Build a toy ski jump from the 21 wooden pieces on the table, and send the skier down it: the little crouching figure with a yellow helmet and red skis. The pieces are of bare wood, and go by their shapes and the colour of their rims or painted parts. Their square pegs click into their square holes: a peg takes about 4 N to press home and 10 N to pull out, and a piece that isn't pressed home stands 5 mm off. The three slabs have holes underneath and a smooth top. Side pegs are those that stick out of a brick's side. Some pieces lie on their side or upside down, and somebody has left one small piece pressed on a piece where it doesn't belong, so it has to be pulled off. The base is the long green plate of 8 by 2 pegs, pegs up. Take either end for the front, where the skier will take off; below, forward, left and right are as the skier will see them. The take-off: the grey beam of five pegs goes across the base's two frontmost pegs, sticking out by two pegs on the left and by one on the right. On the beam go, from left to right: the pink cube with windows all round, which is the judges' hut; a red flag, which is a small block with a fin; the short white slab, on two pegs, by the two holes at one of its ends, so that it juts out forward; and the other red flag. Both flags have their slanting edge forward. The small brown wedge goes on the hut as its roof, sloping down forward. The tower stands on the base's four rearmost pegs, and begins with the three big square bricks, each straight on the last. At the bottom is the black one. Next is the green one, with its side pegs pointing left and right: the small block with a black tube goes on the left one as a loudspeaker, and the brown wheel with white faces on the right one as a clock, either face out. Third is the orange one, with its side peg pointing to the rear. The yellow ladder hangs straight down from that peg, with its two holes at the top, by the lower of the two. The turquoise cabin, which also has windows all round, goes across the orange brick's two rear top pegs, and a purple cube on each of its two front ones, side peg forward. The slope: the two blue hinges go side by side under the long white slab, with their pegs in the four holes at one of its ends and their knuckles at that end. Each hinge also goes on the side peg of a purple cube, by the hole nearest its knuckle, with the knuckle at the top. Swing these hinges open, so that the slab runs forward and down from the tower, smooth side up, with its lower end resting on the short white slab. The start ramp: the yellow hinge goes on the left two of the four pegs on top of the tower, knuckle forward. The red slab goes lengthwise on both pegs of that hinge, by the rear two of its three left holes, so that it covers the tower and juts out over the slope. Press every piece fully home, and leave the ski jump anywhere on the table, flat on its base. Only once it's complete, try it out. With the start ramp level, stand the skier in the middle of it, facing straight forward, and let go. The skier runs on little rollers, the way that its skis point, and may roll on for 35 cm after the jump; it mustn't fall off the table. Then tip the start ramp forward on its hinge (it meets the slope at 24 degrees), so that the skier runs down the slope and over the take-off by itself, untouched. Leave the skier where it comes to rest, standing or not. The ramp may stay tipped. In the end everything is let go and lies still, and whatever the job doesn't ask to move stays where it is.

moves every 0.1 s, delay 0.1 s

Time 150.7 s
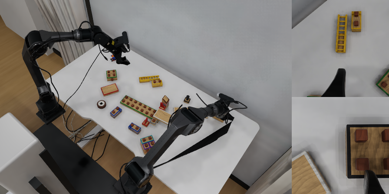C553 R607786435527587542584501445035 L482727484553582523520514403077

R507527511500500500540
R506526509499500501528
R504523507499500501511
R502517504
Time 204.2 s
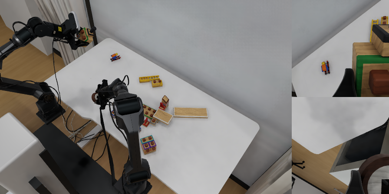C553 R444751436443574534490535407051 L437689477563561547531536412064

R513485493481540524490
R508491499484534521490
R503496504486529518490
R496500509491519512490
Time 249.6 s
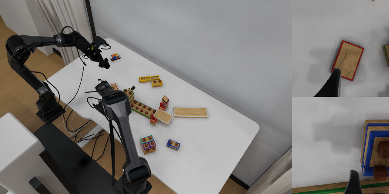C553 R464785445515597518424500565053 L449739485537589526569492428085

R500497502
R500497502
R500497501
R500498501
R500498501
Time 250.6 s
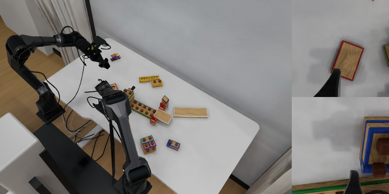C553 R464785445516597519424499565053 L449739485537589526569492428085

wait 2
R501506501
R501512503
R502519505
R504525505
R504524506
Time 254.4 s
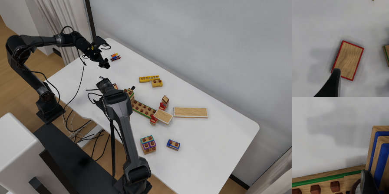C553 R464779449512596524429491570031 L449739485537589526569492428085

R491452479504542525490
R498464480502545525490
R503471483501546524490
R510477489500548523490
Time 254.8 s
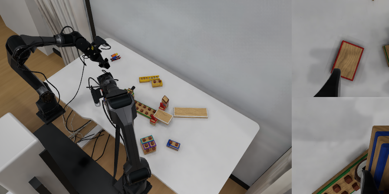C553 R462763443499596526471475592031 L449739485537589526569492428085

R514480492499548523490
R520485495498549522490
R523488496497549521490
R528491498496550520490
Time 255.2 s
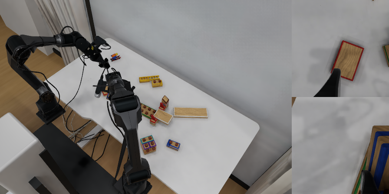C553 R468757441493596528528476593031 L449739485537589526569492428085

R532494499496550519490
R536496499495550517490
R539498499494549516490
R543501499493549515490
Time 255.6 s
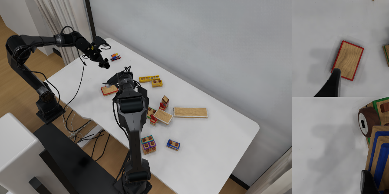C553 R480756441491596528577489563031 L449739485537589526569492428085

R545503496491549515490
R547505494490549515490
R548507493490549515490
R549509492490549514490
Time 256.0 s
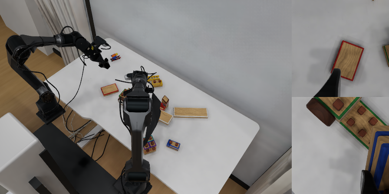C553 R496758440492597524599505513031 L449739485537589526569492428085

R550510491490548513490
R550511488490548513490
R551512486489548513490
R550514483489547513490
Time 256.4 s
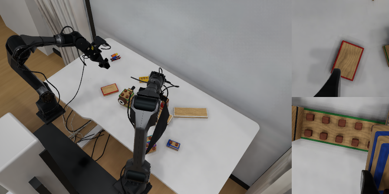C553 R515761437491598518590516458031 L449739485537589526569492428085

R550515481489547513490
R549517477489547513490
R548518475488547513490
R547521471488546513490
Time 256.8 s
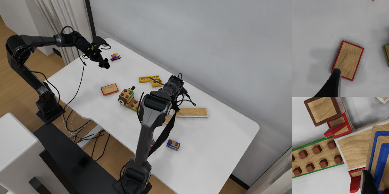C553 R533767431488599512553517417031 L449739485537589526569492428085

R545524469488545513490
R540531467488542513490
R535536467488539513490
R520541475491527510490
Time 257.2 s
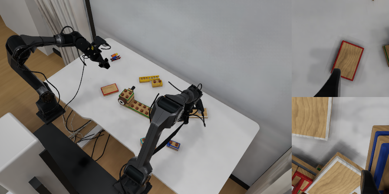C553 R550776420481598506505507400031 L449739485537589526569492428085

R507543483494517507490
R499535494498508504490
R497527499500504502490
R496515501
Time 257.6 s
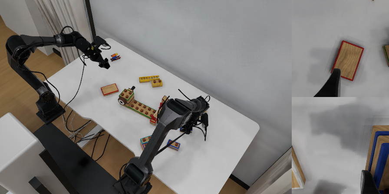C553 R554789414476597503485500401031 L449739485537589526569492428085

R496507501
R496502501
R496501500
R496501500
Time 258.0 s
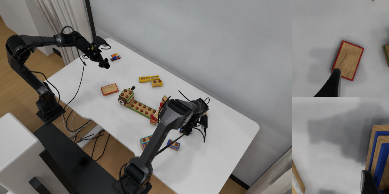C553 R554792415476597504484500401031 L449739485537589526569492428085

R496501500
R496501500
R497501500
R498500500
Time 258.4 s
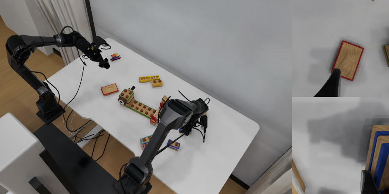C553 R554792415475597504483500401031 L449739485537589526569492428085

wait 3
R500504500
R500508500
R500509500
R501509500
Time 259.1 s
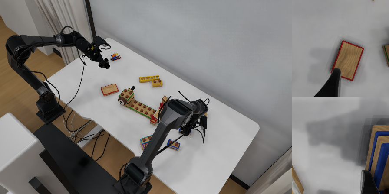C553 R553793415474597504483500401031 L449739485537589526569492428085

R501506500
R501505500
R501502500
hold
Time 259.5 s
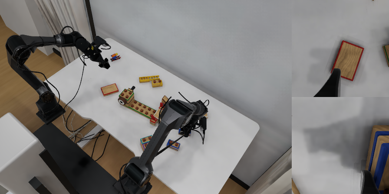C553 R553795414474597504484500401031 L449739485537589526569492428085

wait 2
R501501500500500500523 L502502506502500500468
R501501500500500500523 L504504511504500500468
R502494500500500500519 L511509526508501499482
R504487500 L518513538512502498500
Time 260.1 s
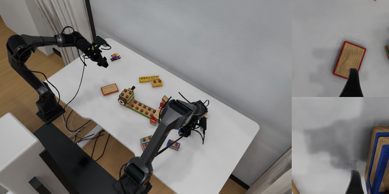C553 R553796414474597504484500401052 L450740487536589527568494427055

R511473498500499497500 L527519551517504496500
R519461496501497493500 L533524559521507495500
R533460492502491481500 L540530559522512493500
R543466488504485471500 L545534554521515491500
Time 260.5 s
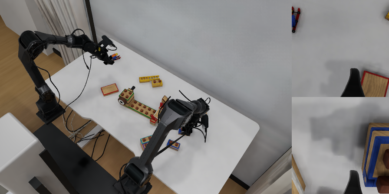C553 R556789414478597505486502401053 L457748503539583540565506424054

R545472489506479464500 L548540541518520488500
R544474494507474461500 L549543529516524487500
R536470502509470462500 L548548508509527483500
R527466510511468463500 L547549494504528481500
